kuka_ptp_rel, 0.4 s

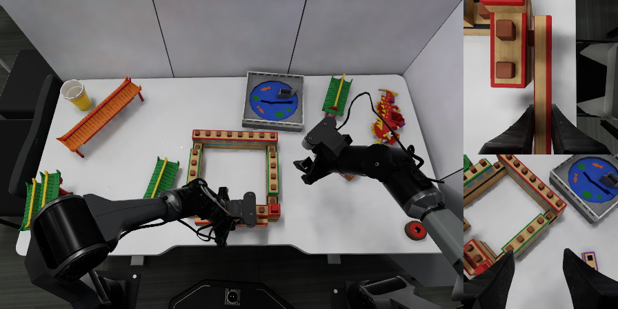R joints 16 76 -50 26 40 -47, 297 -166 205, 41 42 -81, 71 -71 0, 51. L joints -55 103 -51 -15 29 49, 176 12 51, 0 -26 -97, -100 0 0, 16. Camera 2 -5 852, 42 2 -91, 1 -100 -2

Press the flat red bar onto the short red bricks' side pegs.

R: GRIP(51.4)
L: PTP_REL {A1 0.02, A2 0.05, A3 -0.05, A4 -0.03, A5 0.00, A6 0.04}
L: GRIP(0.0)
